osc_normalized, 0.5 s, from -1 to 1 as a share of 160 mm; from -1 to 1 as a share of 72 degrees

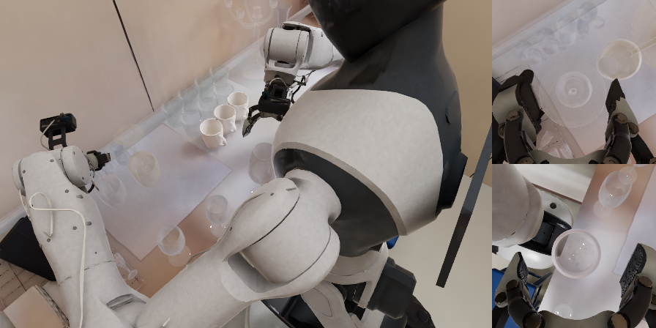R 205 -23 265, -27 66 -71, 92 38 0, 112. L 546 287 227, 61 -36 -71, -50 -86 0, 76. Camera -59 395 815, 38 -48 -79, -79 -62 0

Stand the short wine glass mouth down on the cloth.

[-0.008, 0.020, -0.268, 0.002, 0.001, 0.000, -0.86, -0.001, -0.002, -0.108, 0.000, 0.000, 0.000, 0.17]
